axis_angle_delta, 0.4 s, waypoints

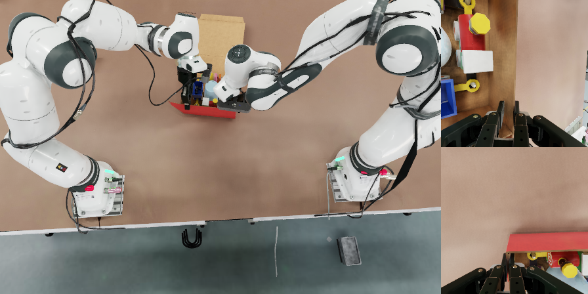R 262 -63 80, -1 -1 -100, 19 98 -1, 6. L 277 139 80, -57 10 -82, -81 14 58, 18. Camera -255 16 1139, 31 0 -95, -6 -100 -1

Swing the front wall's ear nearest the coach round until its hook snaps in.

right position: 0.1 0.0 0.0; rotation: -0.78 0.36 -0.51 0.1; gripper: 0.0
left position: 0.0 0.2 0.0; rotation: 0.30 -0.31 -0.90 0.1; gripper: 3.6
